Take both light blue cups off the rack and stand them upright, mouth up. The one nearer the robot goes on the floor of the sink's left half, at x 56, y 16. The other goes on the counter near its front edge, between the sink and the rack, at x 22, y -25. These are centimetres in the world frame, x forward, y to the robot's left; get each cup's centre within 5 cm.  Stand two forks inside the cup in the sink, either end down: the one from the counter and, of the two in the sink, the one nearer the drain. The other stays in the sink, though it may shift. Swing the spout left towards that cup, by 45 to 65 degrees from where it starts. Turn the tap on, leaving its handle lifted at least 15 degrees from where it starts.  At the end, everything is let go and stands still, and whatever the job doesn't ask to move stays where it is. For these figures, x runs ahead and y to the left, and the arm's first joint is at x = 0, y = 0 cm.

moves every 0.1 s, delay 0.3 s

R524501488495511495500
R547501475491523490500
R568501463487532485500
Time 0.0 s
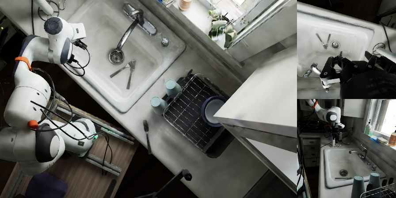C588 R407815329494599510416490553088e400700214

R577498456486536482500
R578495452487537480500
R576492450488537478500
R574492449490537476500
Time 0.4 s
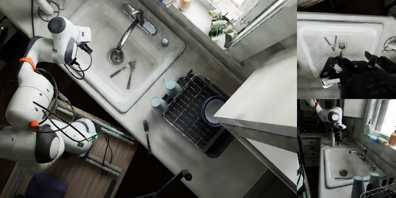C588 R422817321506600500431504572088e400700214

R573492448491537475500
R571493446493536474500
R570495444494535473500
R569497442496534471500
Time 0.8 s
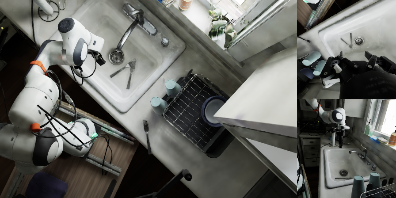C588 R445816307524596483464525590088e399700215

R568499442497533470500
R567501441498531468500
R567503442499530467500
R566506442501529465500
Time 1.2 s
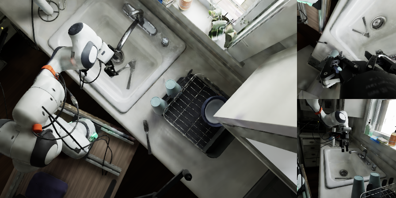C588 R466816291540586467505533594088e400701216

R565507443503527464500
R562508445505524464500
R558508448505522465500
R546507459505517471500
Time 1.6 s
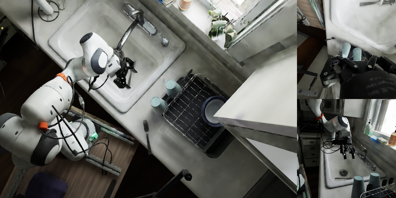C588 R486817273555570454543524587088e403701220

R535505470504513477500
R521502484503508486500
R513499492501504492500
R508496498501502495500
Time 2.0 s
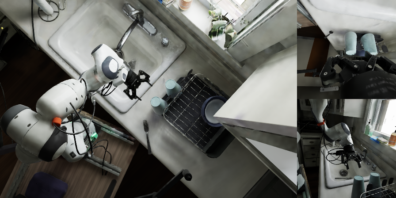C588 R501820259564554445563504578088e409701224

R507494499500501497500
R506495499
R506495499
R505496499
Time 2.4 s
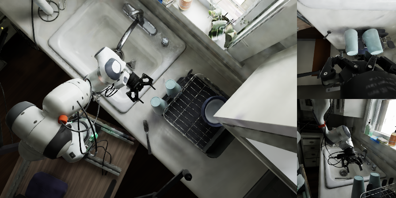C588 R503821258565551444566499575088e412702226

R504498499
R502499500
R501501500
hold
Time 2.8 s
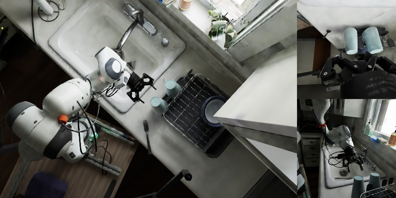C588 R504820258566550444566498575088e412702226

hold
hold
hold
R506508493
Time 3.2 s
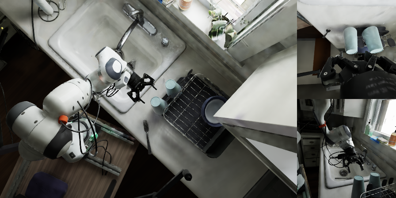C588 R504820257566550444566498575088e412702226

R511517487500500502500
R518523480
R521527478
R520525480
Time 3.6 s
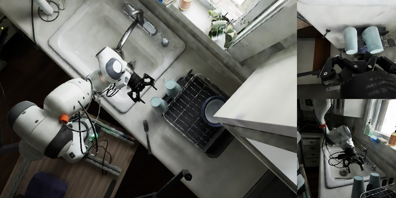C588 R505820256566549443566498575088e414702226

R517522484
R511515492
R507511497
R503507501
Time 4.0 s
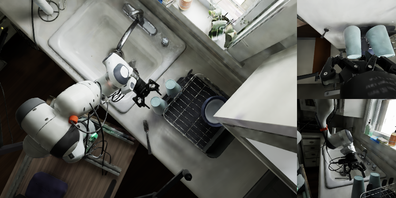C588 R512827249565549442567500575088e419703228

R501505502
R500504502
R500503502
R499502501
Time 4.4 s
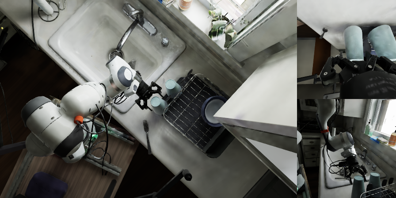C588 R514829248565549442567500575088e422704228

hold
hold
hold
hold
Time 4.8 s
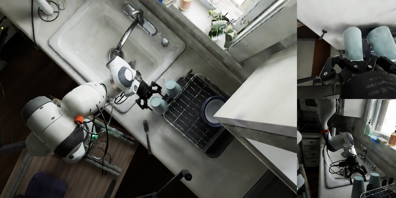C588 R514830248565551443566499575088e422704228

hold
hold
hold
hold
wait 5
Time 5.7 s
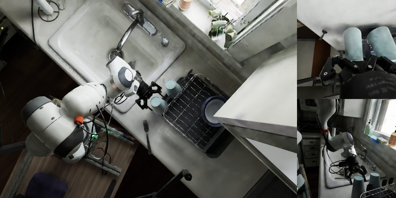C588 R514830248565551443566499575088e422704228

hold
hold
hold
R500500501499500500460
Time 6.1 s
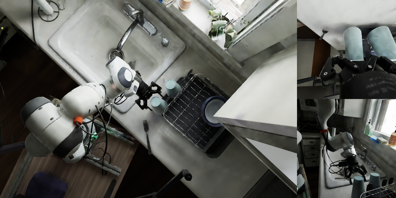C588 R513829248565551444566499575088e421703228

R500500501499500500460
R500500501499500500460
R501500500499500500460
R498490502499501500460
R495480504500501500460
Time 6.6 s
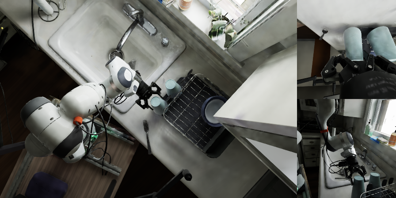C588 R513829249565551444566499575066e421703228

R489463509500501500460
R484449512500501500460
R480436514
R476429515
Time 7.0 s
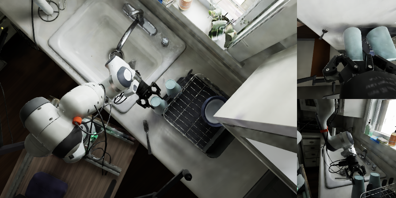C588 R513827250565551444566500576065e418703226

R473438508503503506490
R470449501506504512490
R469469489510507523490
R469485481514509531490
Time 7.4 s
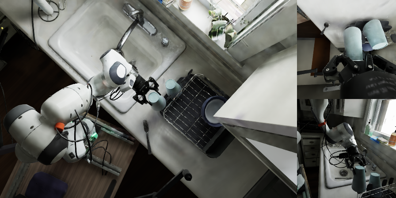C588 R508810255565552444565500576065e406701220

R469498476518510537490
R470505477520510540490
R471510479522509541490
R470512481523509541490
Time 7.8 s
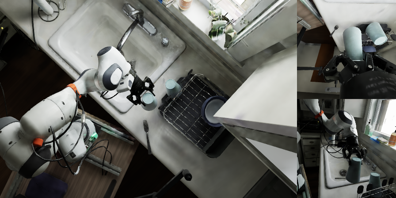C588 R499803250543573447570510570065e396701210

R467518481524507541490
R465523483526506541490
R464529483528504540490
R464533484529504540490
